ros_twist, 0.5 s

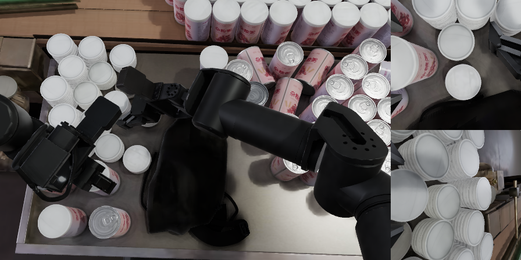R 457 201 27, 14 80 -58, 99 -17 0, 76. L 267 222 103, 0 -1 -100, -50 -87 0, 77. Camera 164 3 794, 29 1 -96, 4 -100 0

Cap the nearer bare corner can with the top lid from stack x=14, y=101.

right_twist: {linear: {x: -0.014, y: -0.134, z: 0.060}, angular: {x: -0.01, y: 0.00, z: 0.25}}
right_gripper: {position: 0.077}
left_twist: {linear: {x: 0.110, y: 0.002, z: 0.071}, angular: {x: 0.00, y: 0.00, z: -0.32}}
left_gripper: {position: 0.077}
